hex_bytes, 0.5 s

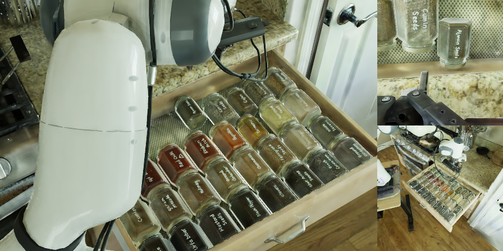R 35 783 907, -12 99 3, -87 -9 -49, 78. Camera 852, 0 74 67, 100 0 0

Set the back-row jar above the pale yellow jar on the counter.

90159E8AC99D7FC7D71C1
